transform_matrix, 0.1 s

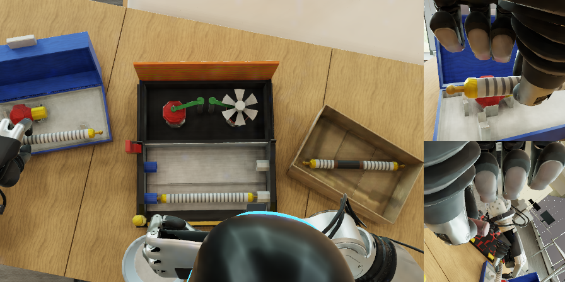R 135 63 212, 44 48 -76, 52 -82 -23, 9, tips -9 -94 132, -10 -115 134, 0 -89 87, 13 -92 84, 29 -94 79. L 227 301 86, 29 -16 -94, 96 11 27, 13, tips -6 91 140, -7 115 143, 3 86 87, 16 91 87, 32 92 84. Camera 149 27 879, 16 0 -99, 18 -98 3
right matrix: 0.735 0.519 0.436 0.135 0.295 -0.824 0.484 0.063 0.611 -0.227 -0.759 0.212; gripper: 0.009; thumb: -0.009 -0.094 0.132; index: -0.010 -0.115 0.134; middle: 0.000 -0.089 0.087; ring: 0.013 -0.092 0.084; little: 0.029 -0.094 0.079
left matrix: -0.063 0.956 0.288 0.227 0.980 0.113 -0.164 0.301 -0.189 0.272 -0.944 0.086; gripper: 0.013; thumb: -0.006 0.091 0.140; index: -0.007 0.115 0.143; middle: 0.003 0.086 0.087; ring: 0.016 0.091 0.087; little: 0.032 0.092 0.084

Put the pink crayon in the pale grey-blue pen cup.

right matrix: 0.585 0.678 0.444 0.114 0.488 -0.732 0.476 0.069 0.648 -0.062 -0.759 0.202; gripper: 0.000; thumb: -0.009 -0.094 0.133; index: -0.010 -0.116 0.134
left matrix: -0.062 0.956 0.287 0.227 0.980 0.112 -0.163 0.301 -0.188 0.272 -0.944 0.086; gripper: 0.000; index: -0.007 0.115 0.142
